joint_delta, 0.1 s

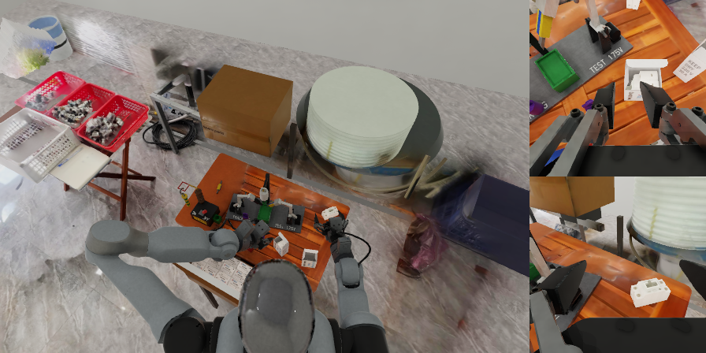R joints -76 80 33 115 7 -24 -9, 542 -217 144, 95 14 -26, 15 -99 1, 98. L joints 140 42 -82 -125 -95 14 -23, 428 22 141, 43 -52 -73, -77 -64 0, 30. Camera -110 4 1338, 57 3 -82, 3 -100 -2

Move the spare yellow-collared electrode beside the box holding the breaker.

L485493499508492518511499
